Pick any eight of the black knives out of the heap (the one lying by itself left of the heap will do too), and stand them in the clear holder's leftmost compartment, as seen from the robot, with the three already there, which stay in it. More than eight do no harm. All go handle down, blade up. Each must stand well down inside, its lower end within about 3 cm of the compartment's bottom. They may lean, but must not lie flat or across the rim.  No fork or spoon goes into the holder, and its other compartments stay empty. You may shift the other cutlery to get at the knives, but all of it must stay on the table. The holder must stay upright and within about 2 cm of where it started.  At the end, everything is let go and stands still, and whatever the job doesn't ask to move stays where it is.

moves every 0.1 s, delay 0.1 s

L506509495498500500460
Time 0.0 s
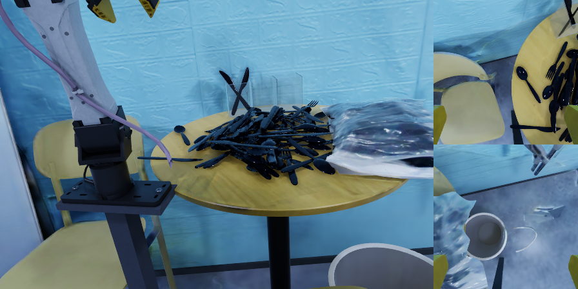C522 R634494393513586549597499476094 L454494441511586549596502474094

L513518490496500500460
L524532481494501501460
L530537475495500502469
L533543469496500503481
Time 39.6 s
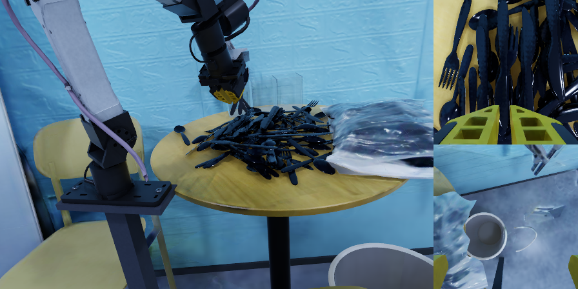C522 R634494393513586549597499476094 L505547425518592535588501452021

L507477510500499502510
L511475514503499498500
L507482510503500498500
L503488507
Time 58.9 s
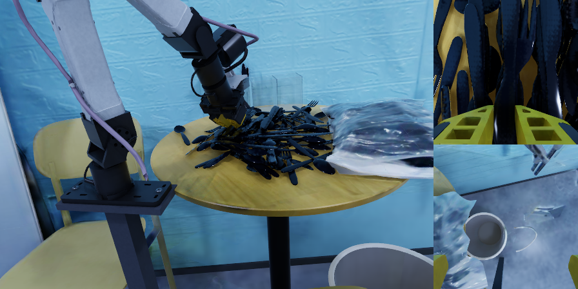C522 R634494393513586549597499476094 L505562427523589540586501449015

L499489500
L499476500
L502463502
L507450506503500497500
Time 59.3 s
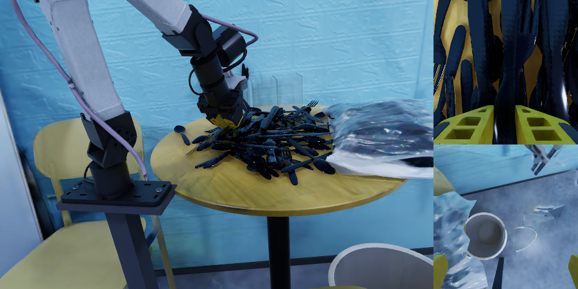C522 R634494393513586549597499476094 L502559425518592536586503449015

L512441510505500494500
L511444510506500494500
L509450509505500494500
L507469507504500495500
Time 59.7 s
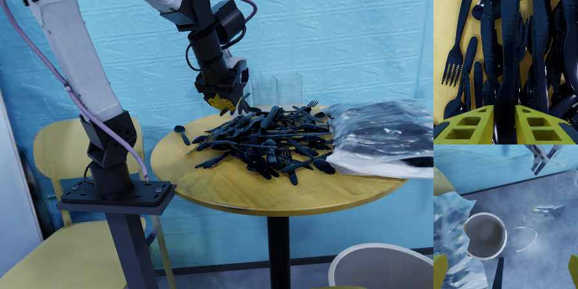C522 R634494393513586549597499476094 L503548426519591537586502449015

L506483506504500496500
L505489505503500496500
L505489505503500497500
L503490503503500497500
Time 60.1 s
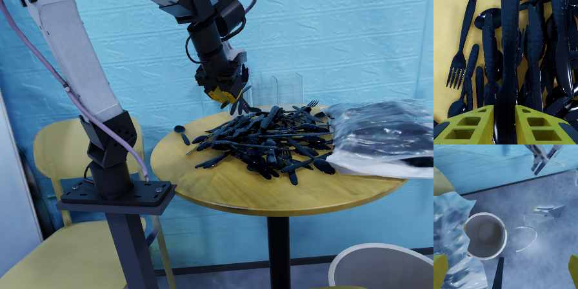C522 R634494393513586549597499476094 L504546427520590538586502449015

L503490503502500497500
L503490503502500498500
L502490503502500498500
L502490503502500498500
L502490503502500498500
L502490503502500498500
L502490503502500498500
L502490503502500498500
L502490503502500498500
L502491502
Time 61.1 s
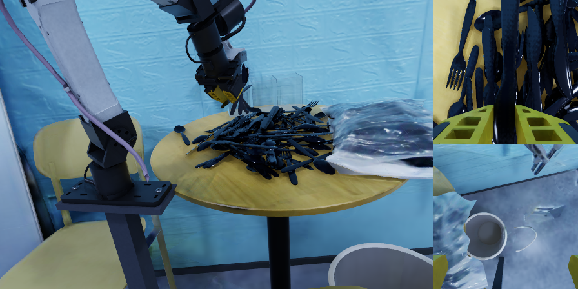C522 R634494393513586549597499476094 L504545427521590539586501449015

L502494502
L501497501
hold
hold
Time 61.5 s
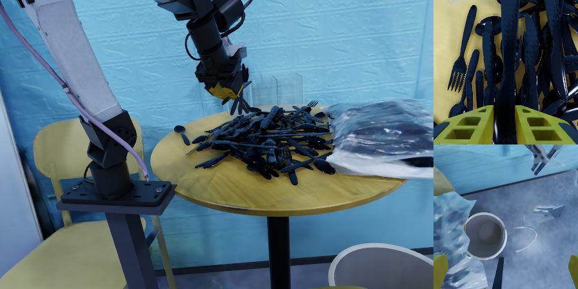C522 R634494393513586549597499476094 L504544427522589539586501449015

L499492506502504505500
L498485511503508510500
L499479524506518520500
L498482533508526530500
L497484542510533537500
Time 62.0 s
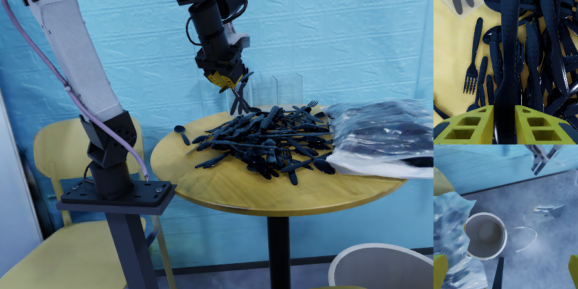C522 R634494393513586549597499476094 L505535433512590542574520436015

L495482546510537540500
L495478549510539542500
L495476550509540544500
L495476549507540545500
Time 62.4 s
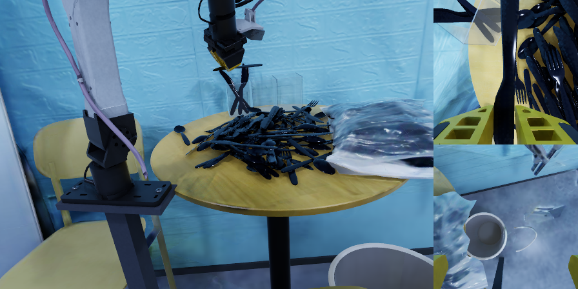C522 R634494393513586549597499476094 L504527446497587549539546420015

L494476549505540547500
L493477548503538548500
L492477547501537550500
L492481545499535551500
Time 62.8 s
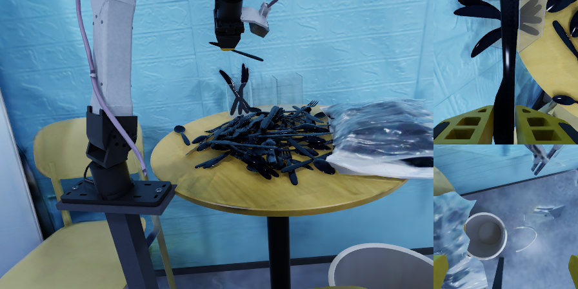C522 R634494393513586549597499476094 L503514463480577561477556421015

L492484544497534553500
L492493539494529551500
L492499535492526549500
L494512528491520541500
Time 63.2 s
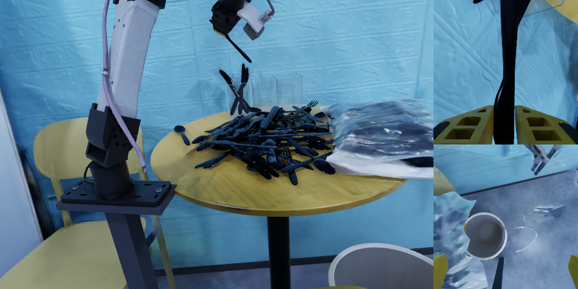C522 R634494393513586549597499476094 L503508473468567567437538432015

L496521522491515534500
L500534513493509523500
L505543508495505514500
L505552501495502510500
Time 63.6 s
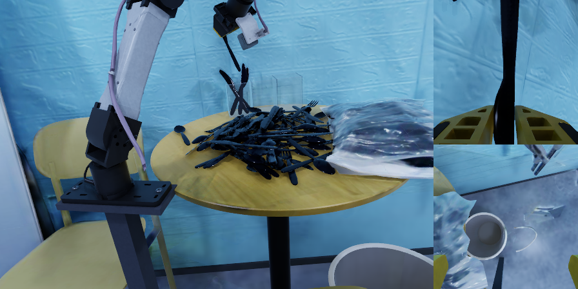C522 R634494393513586549597499476094 L504511479462560570423520440015

L506558497495500508500
L507557496496500506500
L509557495496500505500
L507554494496500505500
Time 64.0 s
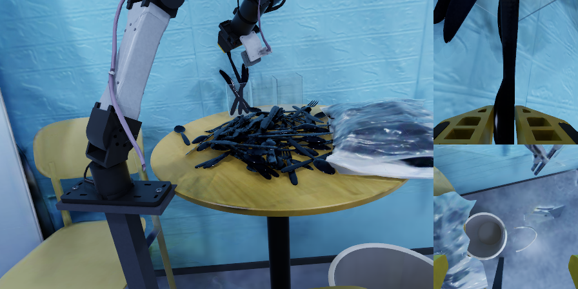C522 R634494393513586549597499476094 L506524479461560570421518441015

L505551495496499505500
L503540495496499505500
L501531496497499505500
L499525496497499504500
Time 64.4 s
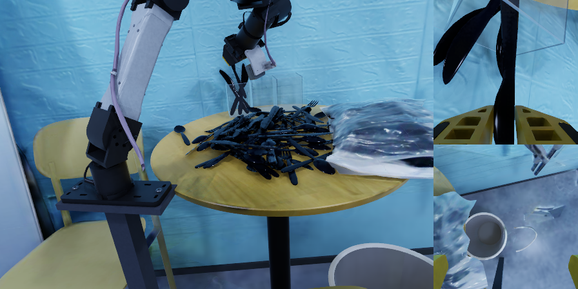C522 R634494393513586549597499476094 L507529478460560569421516440015

L499524496497499504500
L499524496497500504500
L499524497497500504500
L499524496497500504500
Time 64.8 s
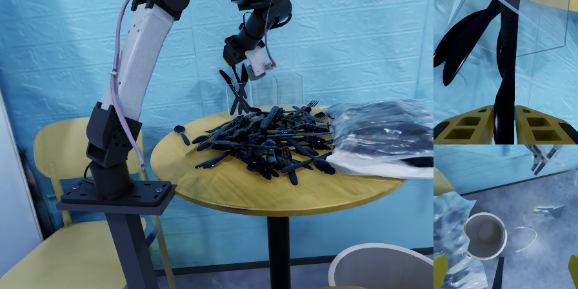C522 R634494393513586549597499476094 L507530478460560569422517440015

L499522496497500504500
L498522496496500504500
L499521496497500504500
L499521496497500504500
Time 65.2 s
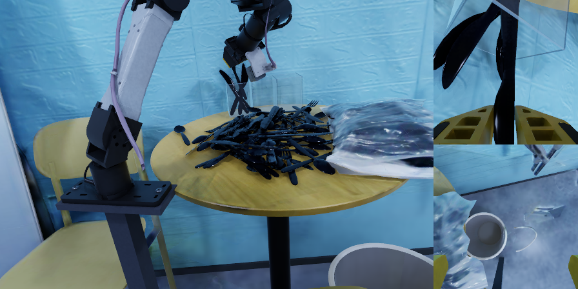C522 R634494393513586549597499476094 L507531478460560569422516440015

L499521496497500504500
L499521496497500504500
L499521496497500504500
L499518497497500504500
L500513499498500503500
L500507500
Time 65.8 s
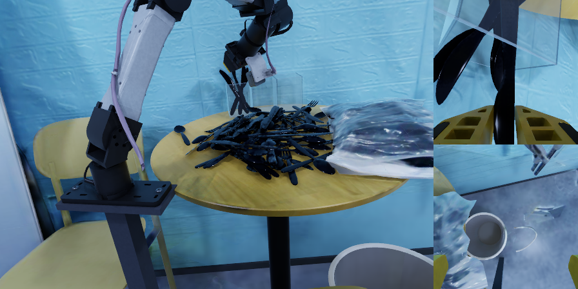C522 R634494393513586549597499476094 L507535477458560568421513440015

L499503500
L499503500
L500503499
L500503499
L500503500
L499503500
L499503500
L499503500
L499503500
L499503500
L500503500
L500503500
L500502500
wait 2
L500502500500499500514
L500502500500499500512
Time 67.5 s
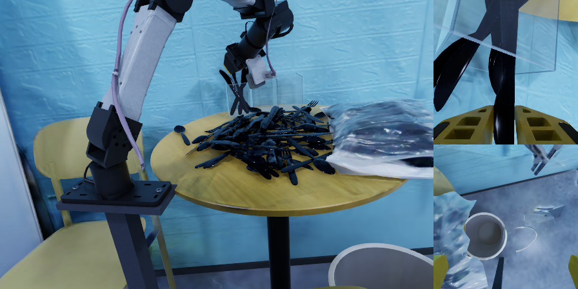C522 R634494393513586549597499476094 L507535477458560568421512440023

L500501500500499500506
hold
hold
hold
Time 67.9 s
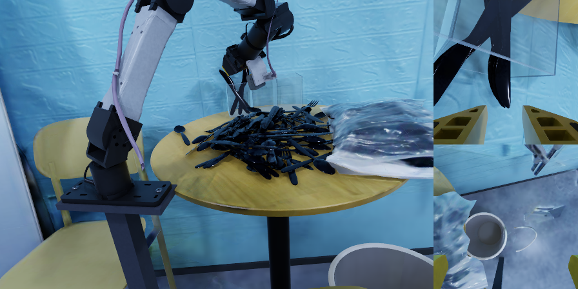C522 R634494393513586549597499476094 L507536477457560568421512440027

L501493493500498496500
L502487486500496492500
L499488477501488480500
L497489471504480468500
